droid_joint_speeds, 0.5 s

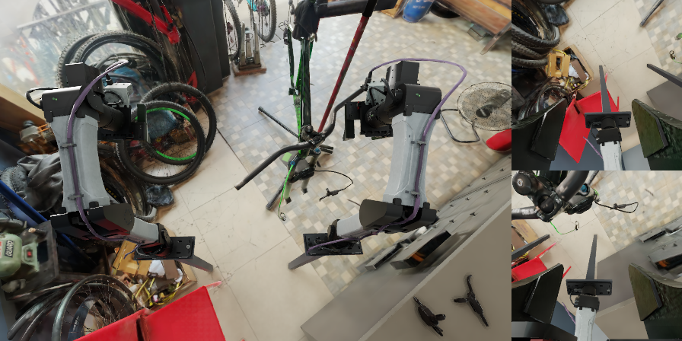R joints -10 86 110 -88 -6 -10, 272 -347 1329, 46 1 -89, 2 -100 -1, 87. L joints 11 86 109 -87 6 11, 277 350 1324, 46 -2 -89, -3 -100 1, 87. Camera -138 -6 1908, 45 -3 -89, -3 -100 1

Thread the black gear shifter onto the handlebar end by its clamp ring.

[-0.34, 0.00, -0.01, 0.03, 0.03, 0.04, 0.00, 0.00, 0.00, 0.00, 0.00, 0.00, 0.00, 0.00]
